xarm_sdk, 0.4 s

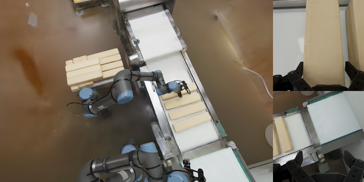R 235 -596 504, 34 -32 -88, -65 -76 2, 88. L 723 -166 40, 41 -15 -90, -36 -93 0, 87. Camera 107 -262 1493, 19 24 -95, 78 -62 0
right.set_servo_cartesian([235.3, -595.6, 503.8, 178.6, -27.8, -39.9])
right.set_gripper_position(850)
left.set_servo_cartesian([723.0, -166.2, 40.1, -179.8, -25.8, -21.2])
left.set_gripper_position(848)

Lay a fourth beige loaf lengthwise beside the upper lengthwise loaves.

left.set_servo_cartesian([723.3, -165.1, 39.5, -179.8, -25.8, -21.8])
left.set_gripper_position(763)
